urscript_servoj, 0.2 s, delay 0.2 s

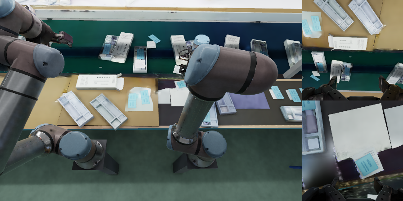R joints 76 -78 121 -133 -90 0, 492 -288 58, 0 0 -100, 23 97 0, 77. L joints 73 -127 111 -103 -81 -16, 375 367 436, 50 0 -86, -2 100 -1, 88. Camera -175 -5 930, 49 -3 -87, -1 -100 2
servoj([1.3324, -1.3636, 2.1146, -2.3138, -1.5693, 0.0047]) # right
rq_move(32) # right
servoj([1.2678, -2.2121, 1.9452, -1.8031, -1.4190, -0.2829]) # left
rq_move(0) # left

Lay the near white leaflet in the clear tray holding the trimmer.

servoj([1.4499, -1.1250, 1.8117, -2.2508, -1.5686, 0.1862]) # right
